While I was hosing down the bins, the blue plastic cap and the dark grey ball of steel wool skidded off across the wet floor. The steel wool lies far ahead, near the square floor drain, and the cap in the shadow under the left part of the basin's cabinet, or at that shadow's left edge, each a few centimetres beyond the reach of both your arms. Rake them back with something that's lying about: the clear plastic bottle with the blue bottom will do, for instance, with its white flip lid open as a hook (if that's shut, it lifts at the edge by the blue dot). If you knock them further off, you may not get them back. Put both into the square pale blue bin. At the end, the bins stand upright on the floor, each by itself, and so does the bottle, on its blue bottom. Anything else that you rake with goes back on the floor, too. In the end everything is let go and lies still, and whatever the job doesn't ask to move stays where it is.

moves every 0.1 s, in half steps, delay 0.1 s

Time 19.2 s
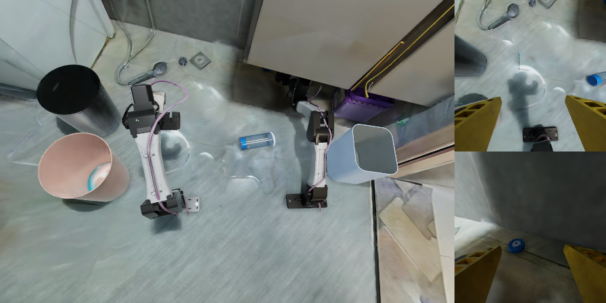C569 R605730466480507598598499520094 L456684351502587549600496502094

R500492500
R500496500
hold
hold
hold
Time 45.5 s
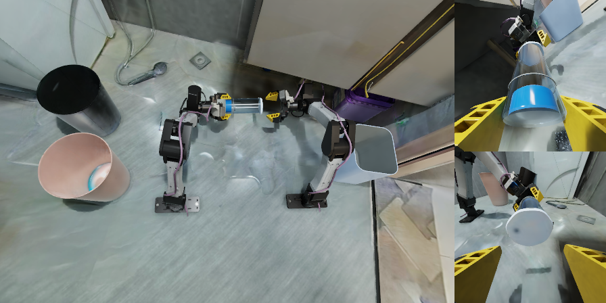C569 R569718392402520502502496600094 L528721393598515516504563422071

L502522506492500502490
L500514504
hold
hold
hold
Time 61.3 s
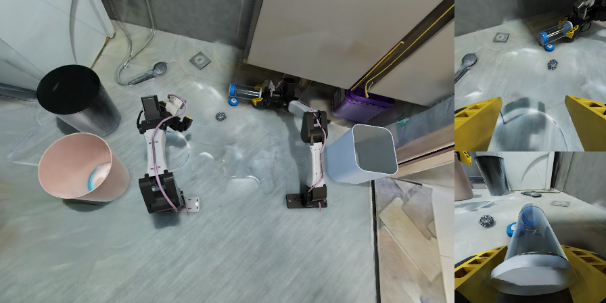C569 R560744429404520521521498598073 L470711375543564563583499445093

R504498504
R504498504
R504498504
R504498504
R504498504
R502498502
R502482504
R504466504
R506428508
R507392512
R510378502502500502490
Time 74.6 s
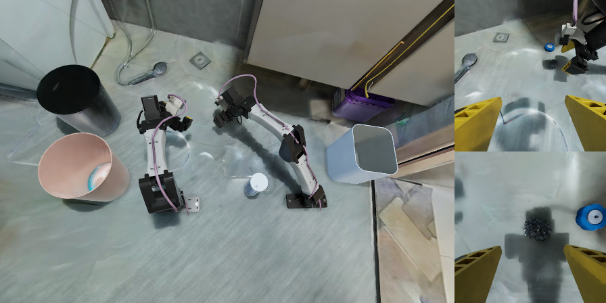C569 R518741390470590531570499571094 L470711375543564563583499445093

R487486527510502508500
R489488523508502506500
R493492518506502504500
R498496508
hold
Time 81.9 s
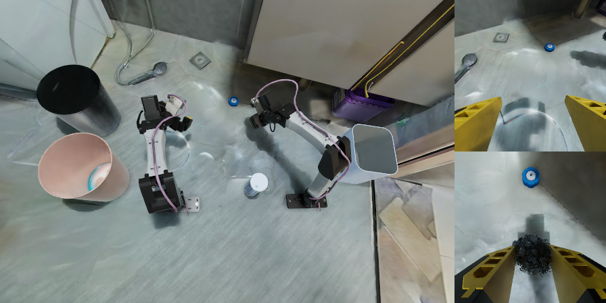C569 R560723379483589542585492552046 L470711375543564563583499445093

R572456469504510496490
R586460460502512494490
R572464467502510494490
R572462467502508494490
R574464464502508492490
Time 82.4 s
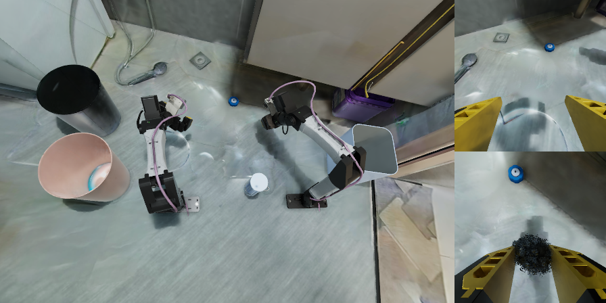C569 R572716375486588545588491546046 L470711375543564563583499445093

R586464456500510492490
R570468463500508492490
R570466463502506492490
R574470462500506490490
R584468454498506490490
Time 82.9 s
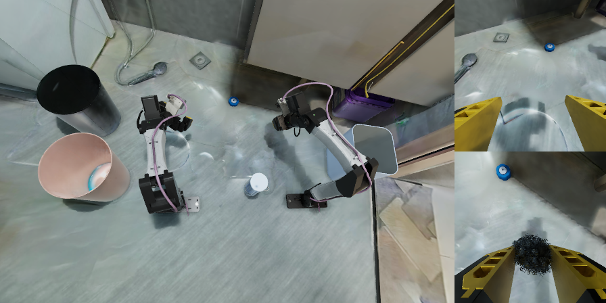C569 R584711370491589545591489540046 L470711375543564563583499445093

R570470461500506492490
R568472459500504492490
R572474457498504490490
R582472452496506490490
R566476459498504492490
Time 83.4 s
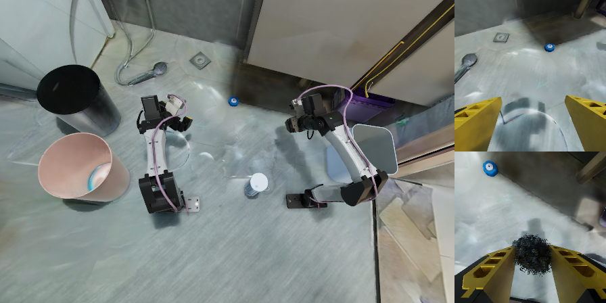C569 R598704365497589546594486533046 L470711375543564563583499445093

R562472457498502492490
R564470457498502492490
R574464454498504492490
R560464461
R556460461500500496490
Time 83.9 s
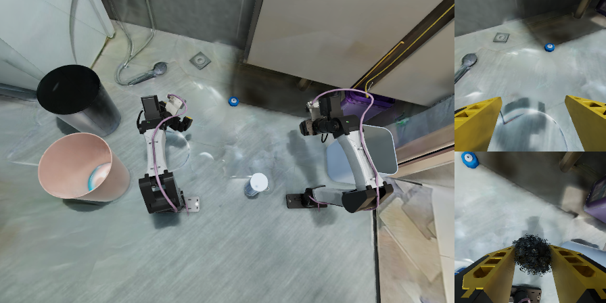C569 R613699359505589545595483525046 L470711375543564563583499445093

R558460459500500496490
R568456455500502496490
R552464460
R548464458500498496490
R552466458498498496490
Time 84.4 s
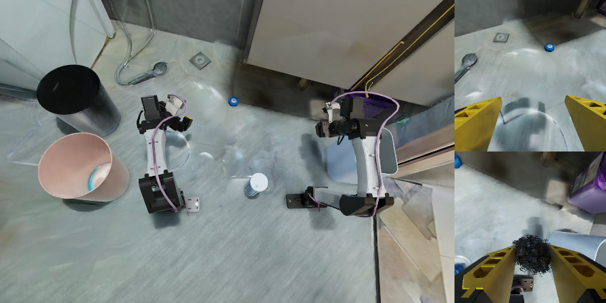C569 R625693354509589544596481520046 L470711375543564563583499445093

R566460455498500496490
R548468462
R546474462498498494490
R550480460496500494490
R568476459496506494490
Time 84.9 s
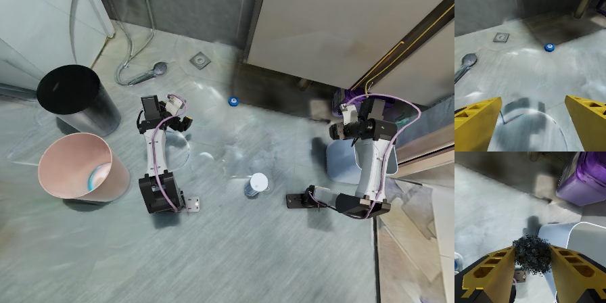C569 R640687348515590542597478511046 L470711375543564563583499445093

R550480468496504496490
R547490474494502496490
R553498475492504496490
R571498471492510496490
R553496479494506494490
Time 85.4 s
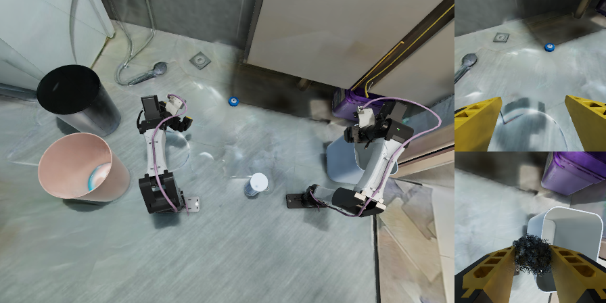C569 R655686344523591536597475501046 L470711375543564563583499445093

R551494480494506494490
R557494479494508494490
R575492474494514492490
R557494479494510494490
R549494482494506494490
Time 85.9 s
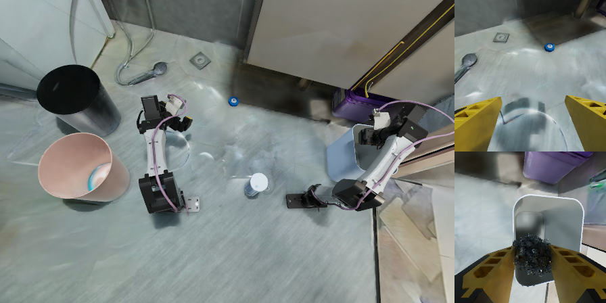C569 R667686340528591530596473491046 L470711375543564563583499445093

R547492484494506492490
R547492482494508492490
R543494482494508494490
R535494486496504494490
R525494487496502494490
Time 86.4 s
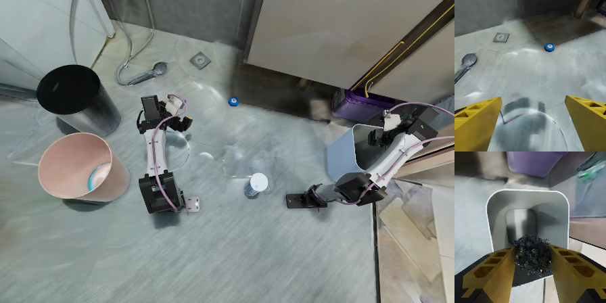C569 R676685339531591526595471486046 L470711375543564563583499445093

R519494489498502494490
R518492491498502494490
R520492491498502494490
R520492493498502494490
R520492493498502494490
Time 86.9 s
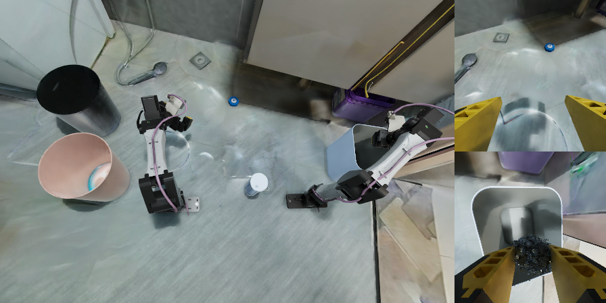C569 R680686337533591523594470483046 L470711375543564563583499445093

R516492493498500494490
R510492494
R504494494
R502492496
R502492496
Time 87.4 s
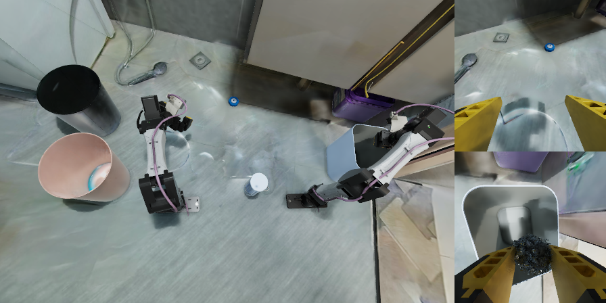C569 R681685337534591522594469483046 L470711375543564563583499445093

R502492496
R502494496
R500494498
R500494498
R498496498
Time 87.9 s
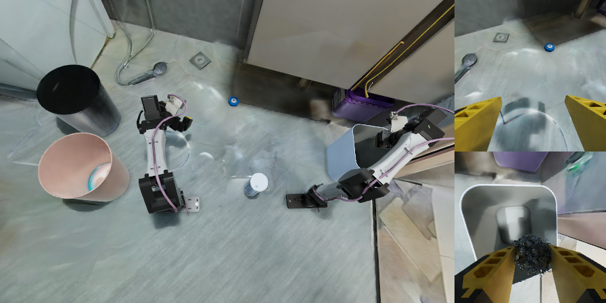C569 R682685337535591522593468484046 L470711375543564563583499445093

R498496498
R498496498
R498496498
hold
hold
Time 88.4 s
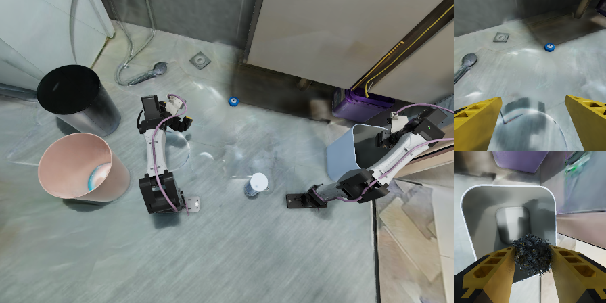C569 R682685337536591523593468484046 L470711375543564563583499445093

hold
R500512498498500502490
R502524496496502504490
R504554490490502506490
R507580484484500509490
R507570488486500507490
R511570488486500505490
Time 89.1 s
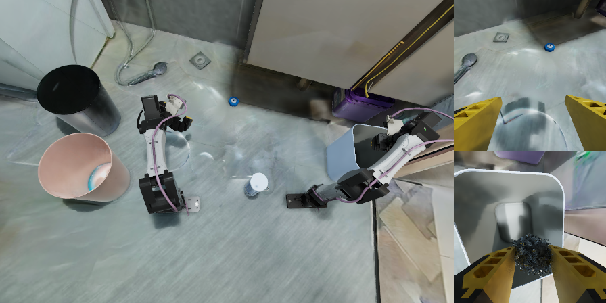C569 R682694334532593516594470485046 L470711375543564563583499445093

R510574490486500503490
R509576488486500505490
R509580486486500505490
R511582488486500503490
R507576488486500503490
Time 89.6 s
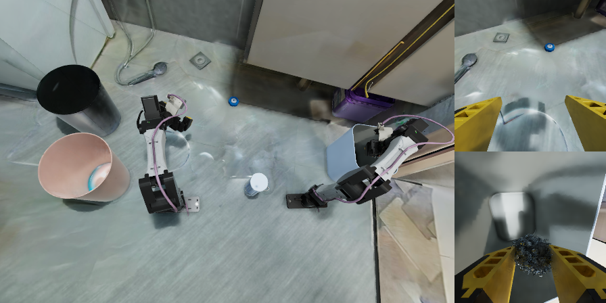C569 R683707332529595509595472487046 L470711375543564563583499445093

R504580490486498501490
R504586490488498501490
R502580490488498501490
R502580490488498501490
R504584492488498501490
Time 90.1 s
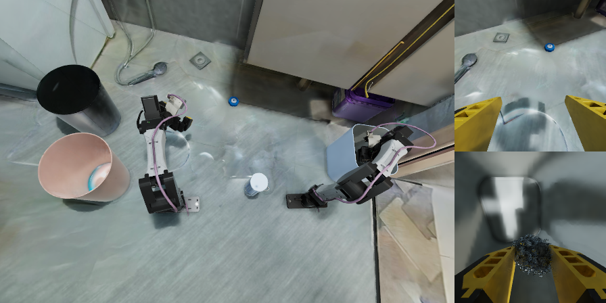C569 R684721330528596502595472489046 L470711375543564563583499445093

R502576492488498503490
R500584492486498503490
R500588492484500503490
R497598488482500503490
R497594488482500505490
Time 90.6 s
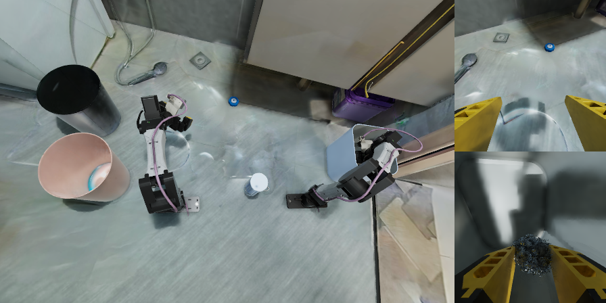C569 R684737328527596495596473491046 L470711375543564563583499445093

R496574492486498503490
R496560494488498501490
R494554492490500502490
R490552492488500503490
R488548489488500505490
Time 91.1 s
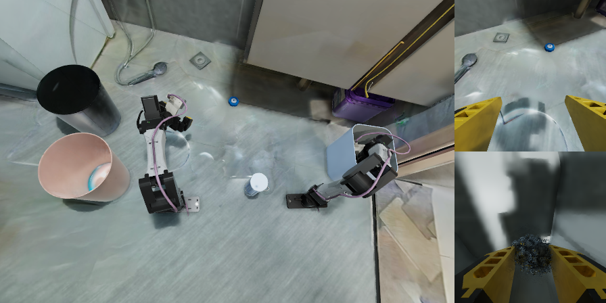C569 R685746327528596491595471492046 L470711375543564563583499445093

R486544489488500505490
R484538489490500508490
R483538487490500508490
R483538487490500508490
R481540485488500507490
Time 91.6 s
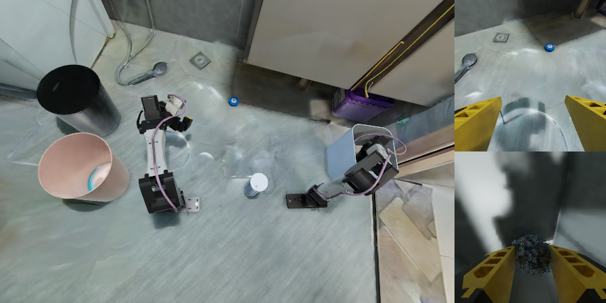C569 R686749327529595490595471493046 L470711375543564563583499445093

R481536485490500508490
R481530487490500508490
R483524487492500508490
R483522487492500508490
R481522487490500508490
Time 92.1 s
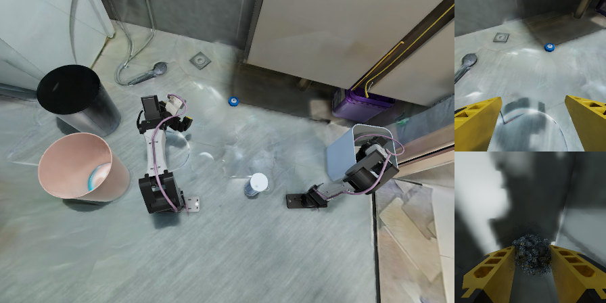C569 R686750327529595489595470493046 L470711375543564563583499445093

R481524487490500508490
R483520489492500508490
R486512491494500506490
R492504494
R494502496
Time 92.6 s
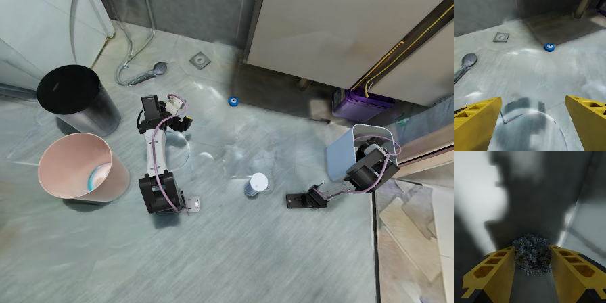C569 R684753326527595486596472494046 L470711375543564563583499445094

R496502496
R496502498
hold
hold
hold
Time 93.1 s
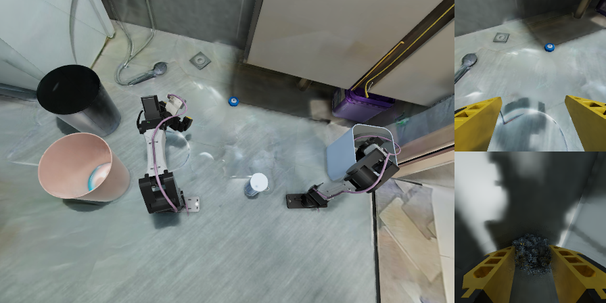C569 R684753326526595485596473494046 L470711375543564563583499445094

hold
hold
R500500500502500500521
R500500500502500500521
R500500500502500500517
hold
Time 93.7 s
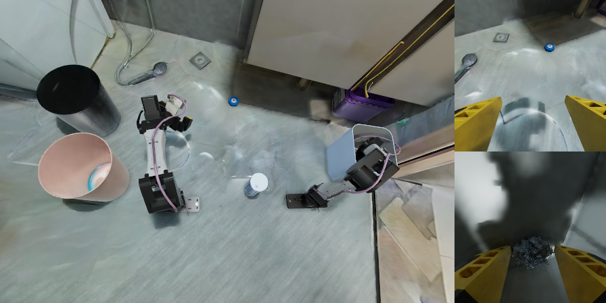C569 R684753326526595485596473494065 L470711375543564563583499445094

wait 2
R500484502
R500470504506500498500
R502434510512500499500
R505398516518500495500
R511364525524500493500
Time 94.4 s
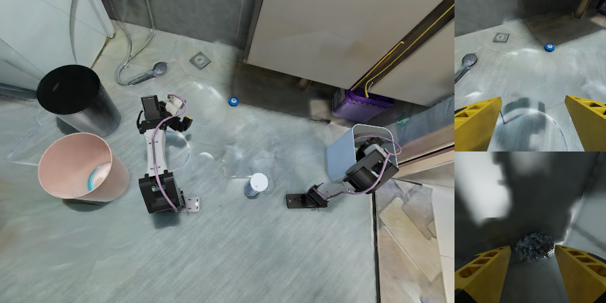C569 R683745327526596489596473493066 L470711375543564563583499445094

R509352524524500493500
R501350518522500497500
R493352514520500501500
R489352514520500501500
R487348513520500499500
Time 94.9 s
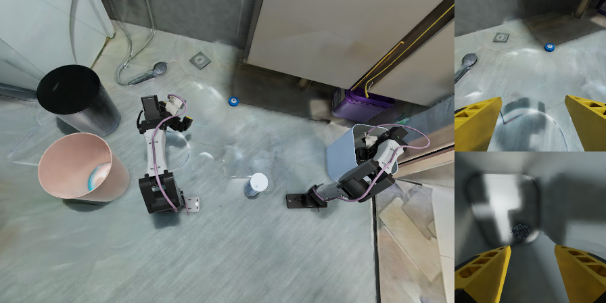C569 R686719332530595503595470489066 L470711375543564563583499445094

R481348513524500497500
R477346515526500495500
R459362516526498495500
R445378519526494495500
R423420520522488501509
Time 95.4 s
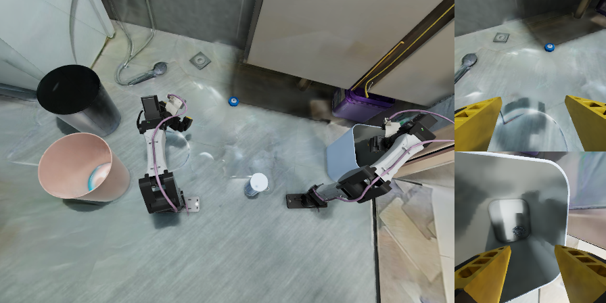C569 R683692336535592517593468486066 L470711375543564563583499445094

R409450522518482505509
R407468522516480507505
R409478522516480507508
R409488522514480507508
R409492524514480507500
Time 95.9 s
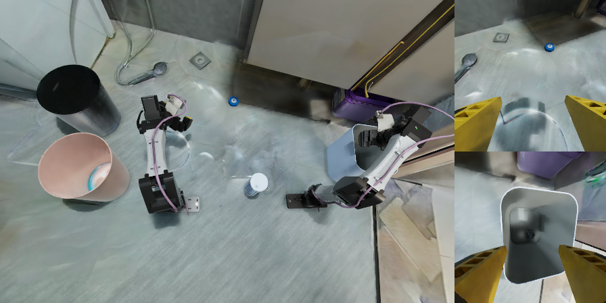C569 R665686340527592529596472498082 L470711375543564563583499445094

R433490519512486505500
R435490519514488505508
R431490521514486505508
R415492526514482507500
R437486523516488505500
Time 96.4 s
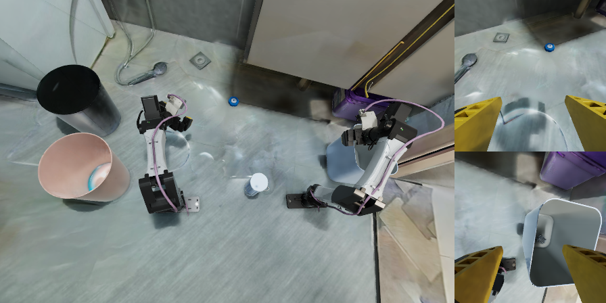C569 R648687343518592536596476512090 L470711375543564563583499445094

R439494525518490505505
R436500531522490507505
R422504538524484507500
R446494535524490505500
R450498542528494505500
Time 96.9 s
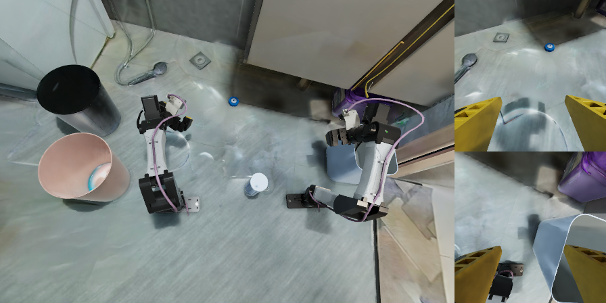C569 R635691346510591541595480522094 L470711375543564563583499445094

R448506550532494508500
R433516555536490508500
R452502550534496506500
R453498556536496506500
R451500562538498508500
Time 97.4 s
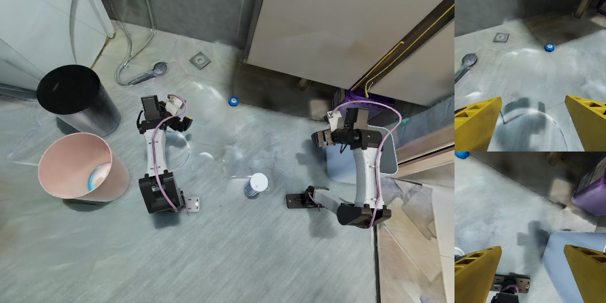C569 R624698351502587549595482527094 L470711375543564563583499445094

R441512565538494508500
R455500558534498506500
R457494562534500506500
R451494566536498508500
R441506567534496508500
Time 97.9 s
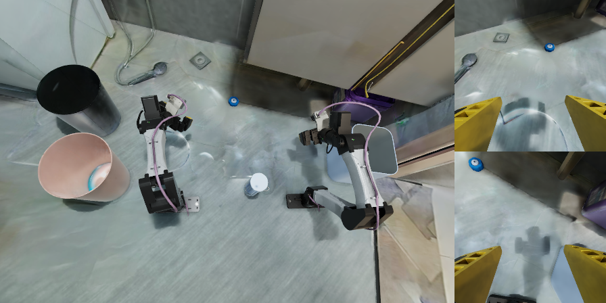C569 R613706357495582557593483532094 L470711375543564563583499445094

R455498558530498507500
R453496564530500507500
R449500568530500507500
R437512571530498507500
R451502562526500507500
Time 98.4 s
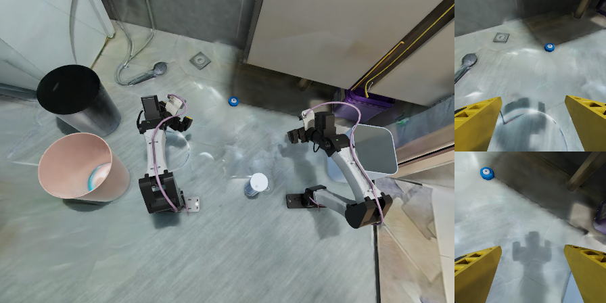C569 R601716364489578562591483537094 L470711375543564563583499445094

R453496564528500509500
R447494570528500509500
R435506571526498509500
R447502560522498509500
R449500562524500509500
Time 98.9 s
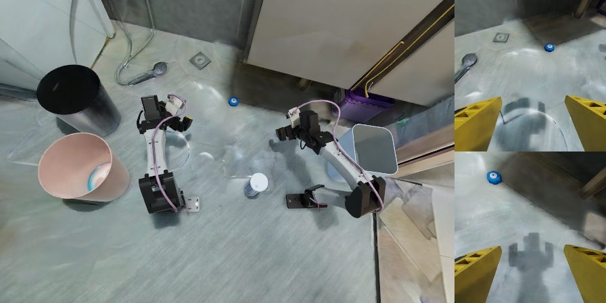C569 R592723371486575564590483540094 L470711375543564563583499445094

R445496565526500509500
R430504573523498511500
R445500559520498509500
R445492563519500511500
R439484571521498511500
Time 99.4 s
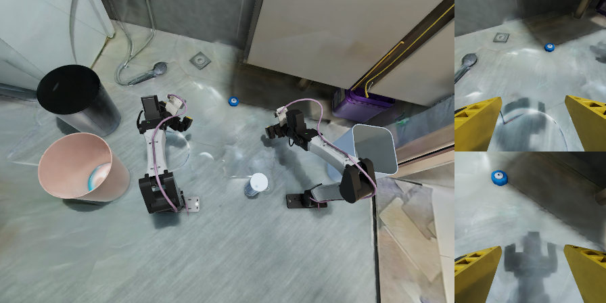C569 R582731378482574565589484543094 L470711375543564563583499445094

R424488580521498513500
R437480569521498511500
R437476571521498513500
R432474575519498513500
R420480584517498513500
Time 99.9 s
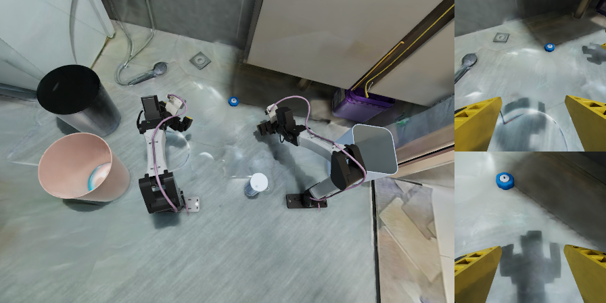C569 R573736386479573565588485546094 L470711375543564563583499445094

R435480567515498513500
R435482563513498513500
R433480569511496513500
R418482580511496515500
R414486578507494512500
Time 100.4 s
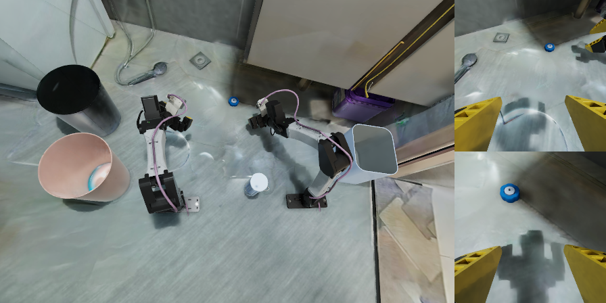C569 R560740398475572565587487548094 L470711375543564563583499445094

R414488572503494512500
R423486564501494512500
R425486562499494512500
R429488557496494510500
R433490553496494510500
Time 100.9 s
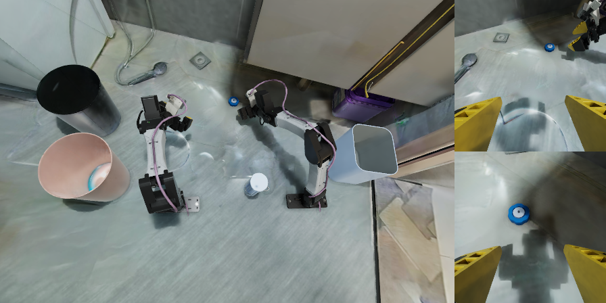C569 R548741409470572563586491551094 L470711375543564563583499445094

R442490541496494508500
R452492532496496506500
R459492526496496506500
R463490524498498506500
R469490521500498506500
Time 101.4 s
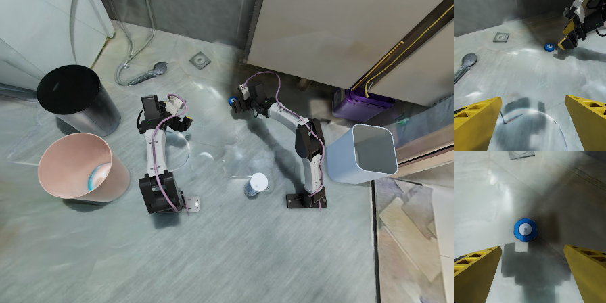C569 R541741416467574559584495554094 L470711375543564563583499445094

R471490519500498506500
R471490519502498506500
R471488521502498506500
R469488521502498506500
R471488519504498506500
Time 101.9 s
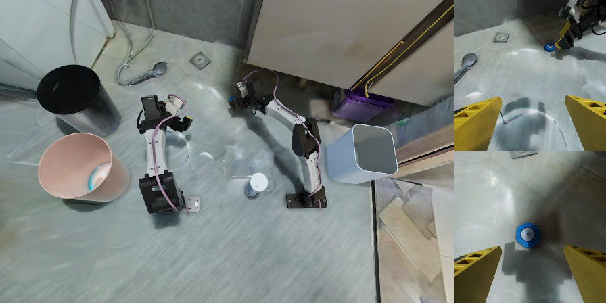C569 R538741418466575556584497554094 L470711375543564563583499445094

R475488515504498506500
R481488511504498506500
R481486511506500506500
R483486511506500506500
R483484513506500506500
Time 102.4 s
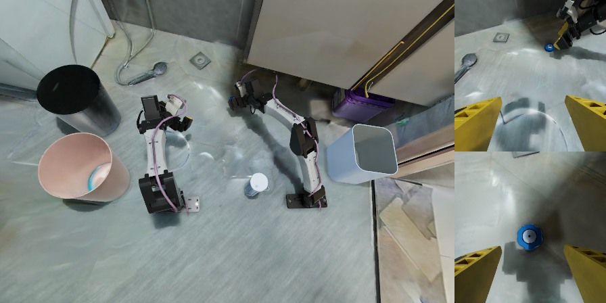C569 R537741418466576555584498555094 L470711375543564563583499445094

R483484513506500506500
R483486511506500504500
R488492507
R492496506
R498496506
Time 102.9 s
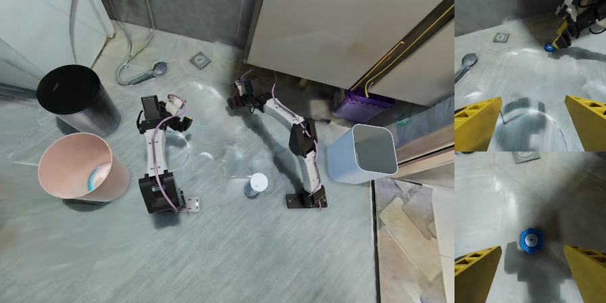C569 R535740419464575556583498555094 L470711375543564563583499445094

R500496506
R502496504
R502496504
R502498502
hold
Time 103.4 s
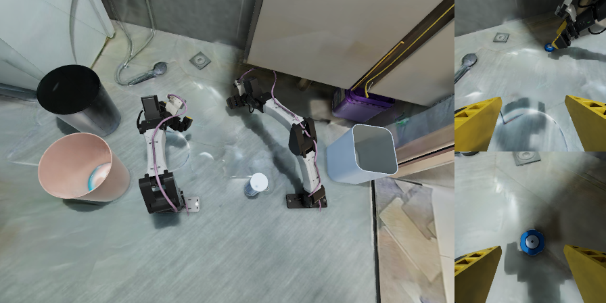C569 R535740419464574557584498555094 L470711375543564563583499445094

hold
R500508504
R498516506498500498500
R493536512494500496500
R493552514490500494500
R498552506488500493500
R502554498486500491500
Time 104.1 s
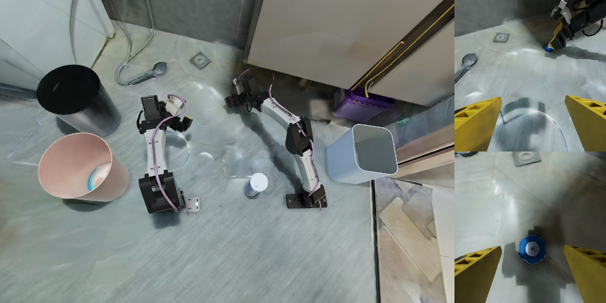C569 R532744423464574557584498555094 L470711375543564563583499445094

R504544496488500491500
R502534500490500494500
R502532498490500494500
R504532496490500494500
R504528492492500494500
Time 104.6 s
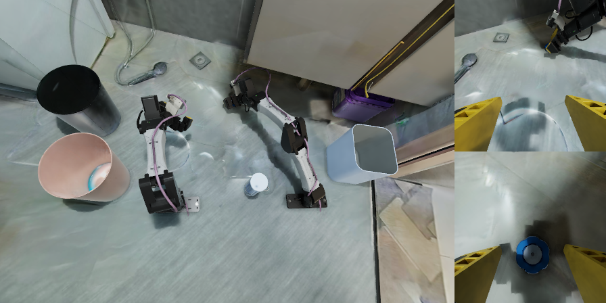C569 R531750424466577554583498555094 L470711375543564563583499445094

R506528492490500494500
R504526494492500496500
R502528496492500496500
R504526492492500494500
R506522492492500496500
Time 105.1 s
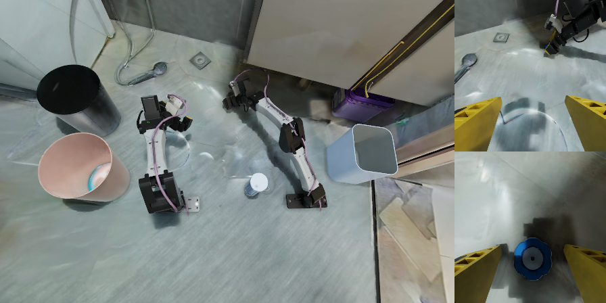C569 R531753425467578553583498555094 L470711375543564563583499445094

R506516490492500496500
R506512490494500496500
R506510492494500496500
R506512492494500496500
R504512492
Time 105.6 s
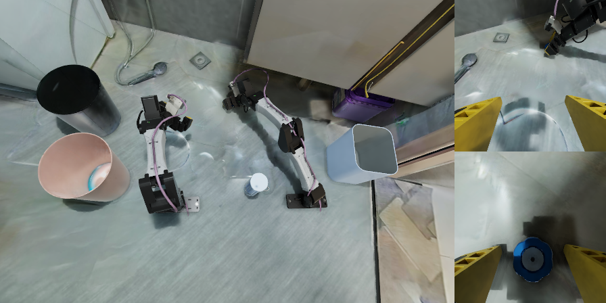C569 R531753425467579552583498555094 L470711375543564563583499445094

R504510494
R502506496
R502504498
hold
hold
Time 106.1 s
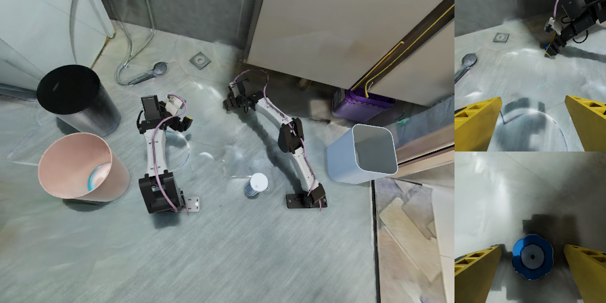C569 R532754424468580550583498555094 L470711375543564563583499445094

hold
R500502500500500500460
R500502500500500500460
R500502500500500500460
R500502500500500500480
R500502500500500500481
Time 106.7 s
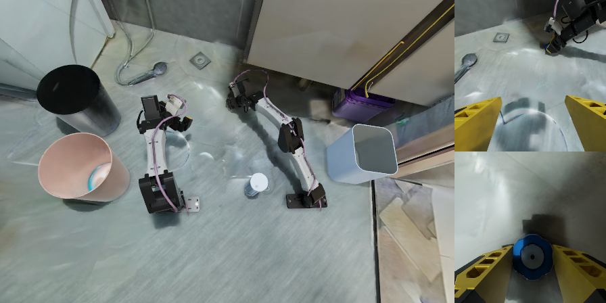C569 R532754424468580550583498555055 L470711375543564563583499445094

R500502500500500500481
R500502500500500500481
R500488500502500502490
R500472500
R502440496508502504490
R506410494510502506490
R519396481512508509490
R527382477514514511490
